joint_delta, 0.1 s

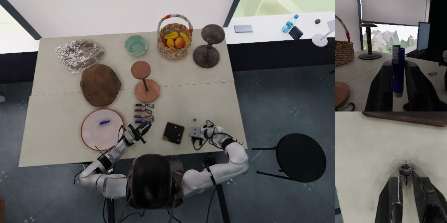R joints -82 -89 111 -6 46 -4 41, 223 -194 15, 6 49 -87, 99 -14 -1, 13. L joints -16 55 -48 -17 -45 -36 -7, 260 40 150, 60 -76 25, -79 -62 1, 12. Camera 62 -43 989, 30 -1 -95, -1 -100 1

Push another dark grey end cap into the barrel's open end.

R500500500501500499500487 L500500500500500500500488
